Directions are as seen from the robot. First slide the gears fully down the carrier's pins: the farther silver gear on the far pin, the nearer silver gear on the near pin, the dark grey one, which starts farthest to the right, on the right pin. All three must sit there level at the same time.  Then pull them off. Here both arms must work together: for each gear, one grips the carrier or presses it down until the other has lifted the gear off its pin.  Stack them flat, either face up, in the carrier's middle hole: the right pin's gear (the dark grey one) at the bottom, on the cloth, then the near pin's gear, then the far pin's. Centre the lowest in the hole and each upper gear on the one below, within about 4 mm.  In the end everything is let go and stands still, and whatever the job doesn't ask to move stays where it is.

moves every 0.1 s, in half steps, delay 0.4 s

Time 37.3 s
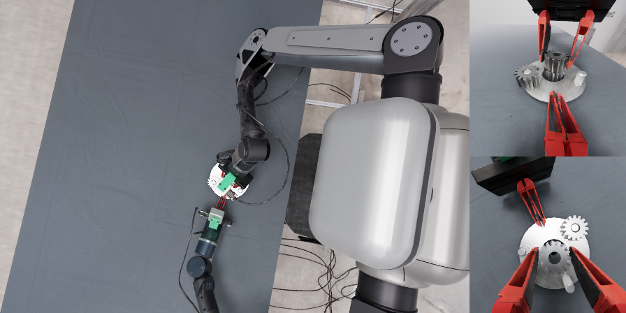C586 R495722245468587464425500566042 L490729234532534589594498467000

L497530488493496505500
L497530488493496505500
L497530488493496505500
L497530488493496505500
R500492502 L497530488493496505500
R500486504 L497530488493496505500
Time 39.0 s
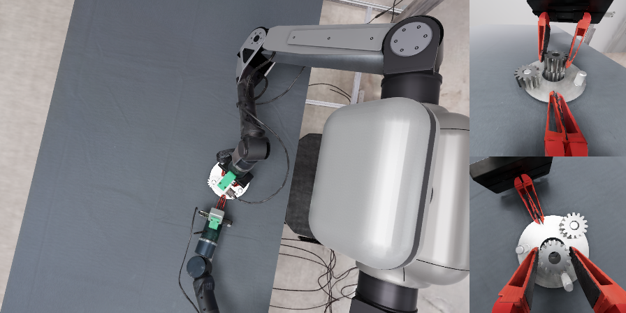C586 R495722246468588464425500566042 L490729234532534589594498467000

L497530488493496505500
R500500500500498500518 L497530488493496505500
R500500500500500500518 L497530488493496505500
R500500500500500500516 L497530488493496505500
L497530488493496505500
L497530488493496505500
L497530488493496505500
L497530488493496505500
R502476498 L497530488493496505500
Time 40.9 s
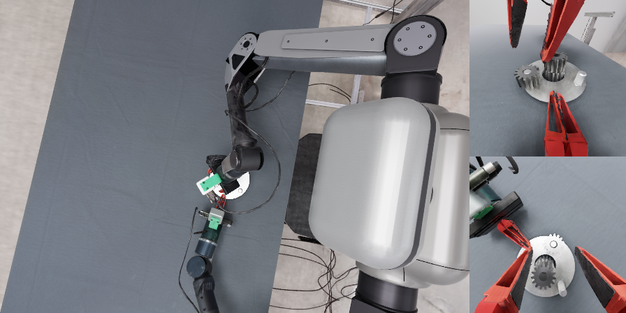C586 R483715244458587475449500586060 L490729234532534589594498467000

R504534502 L497530488493496505500
R502520502 L497530488493496505500
R502510502 L497530488493496505500
R500504502 L497530488493496505500
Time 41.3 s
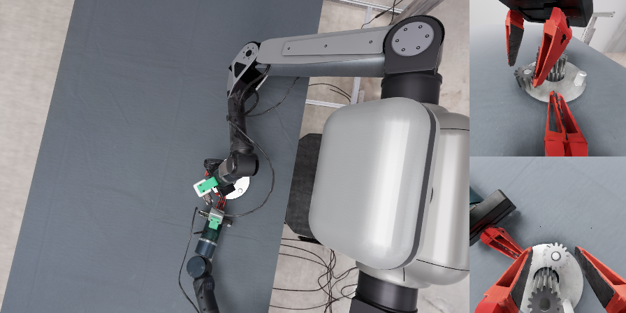C586 R481723242457587476452500588060 L490729234532534589594498467000

R500504502 L497530488493496505500
R500504502 L497530488493496505500
L497530488493496505500
L497530488493496505500
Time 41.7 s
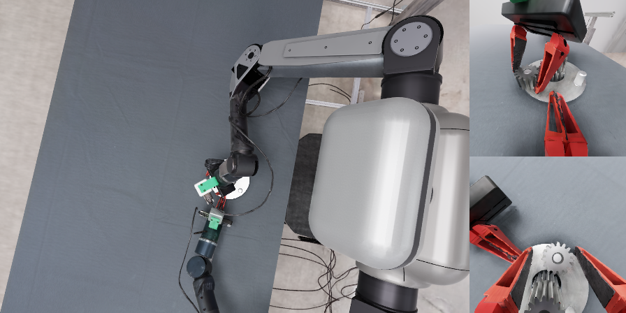C586 R481726242457587476452500588060 L490729234532534589594498467000

L497530488493496505500
L497530488493496505500
R500498502500500500492 L497530488493496505500
R498496504500500500492 L497530488493496505500
R498498504500500500460 L497530488493496505500
R498498502500500500460 L497530488493496505500
R500498500500498500460 L497530488493496505500
R500496498498498500460 L497530488493496505500
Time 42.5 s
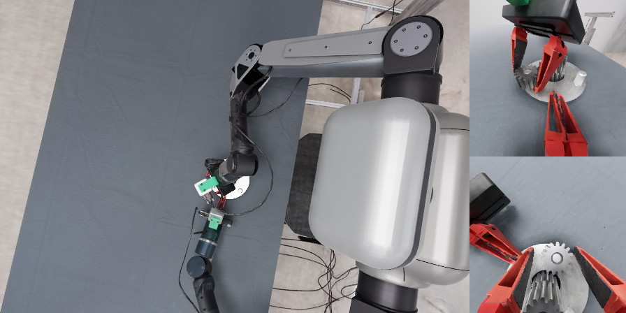C586 R481726242458587477452500588055 L490729234532534589594498467000

R500498500498500500460 L497530488493496505500
R498480498 L497530488493496505500
R495464493 L497530488493496505500
R493450491 L497530488493496505500
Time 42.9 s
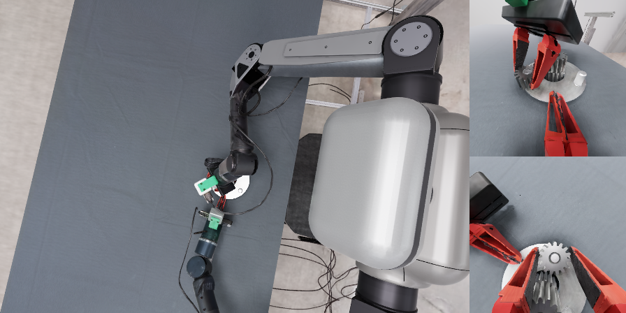C586 R481726243458587476452500588042 L490729234532534589594498467000

R495446493 L497530488493498505500
R500432496 L497530488493498505500
R504418498502498504490 L497530488493496505500
R534438502500470504490 L498530486493496505500
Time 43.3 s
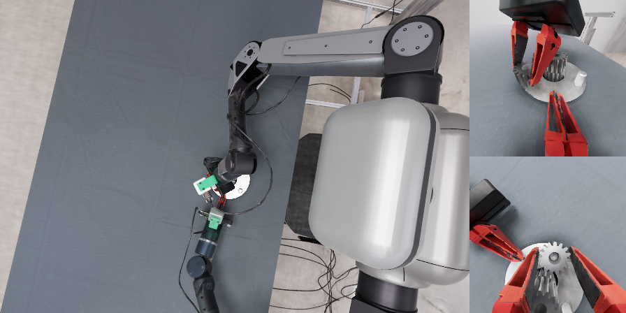C586 R481724243459588477452501588042 L490729234532533589594498467000

R566466504498444504490 L498530486493496505500
R571498512498450500490 L497530488493496505500
R550514520500468500490 L499530488493498505500
R525516509498484500490 L499530488493498505500
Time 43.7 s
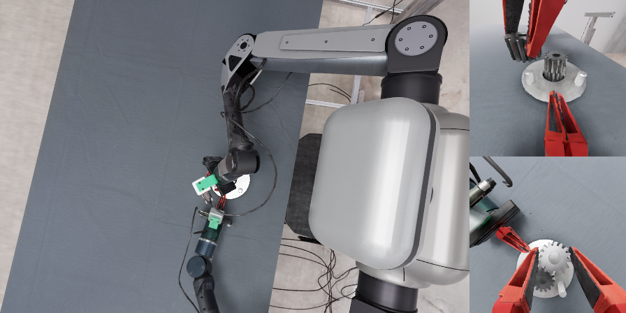C586 R483712244459588476449499586042 L490729234532533589594498467000

R508516501 L497530488493496505500
R498508496 L498530486493496505500
R500500496 L498530486493496505500
R498496496 L497530488493496505500
